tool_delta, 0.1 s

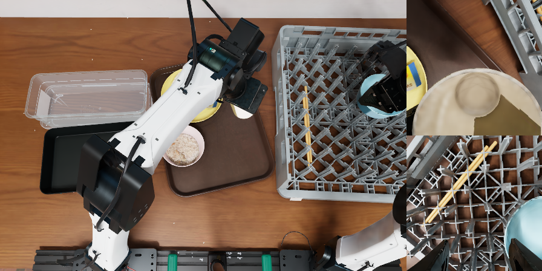R 376 571 298, -24 95 22, 78 5 62, 47. L 97 623 325, 35 91 23, 82 -19 -53, 73. Camera 789, 0 94 34, 100 0 0

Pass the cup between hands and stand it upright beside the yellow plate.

R486524497488494492499 L500494523514496507460
